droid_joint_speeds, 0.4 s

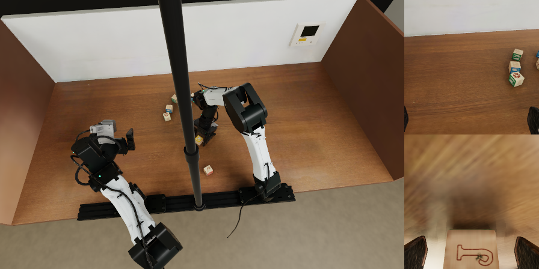R joints 27 126 86 -60 -28 69, 282 -8 16, -37 33 -87, -69 -72 2, 69. L joints 37 26 22 -20 39 18, 237 296 212, 94 -8 -32, -9 -100 -1, 100. Camera -196 8 865, 51 -3 -86, -9 -100 -1

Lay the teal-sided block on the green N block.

[-0.01, 0.00, 0.01, -0.01, 0.00, -0.01, 0.30, 0.00, 0.00, 0.00, 0.00, 0.00, 0.00, 0.00]
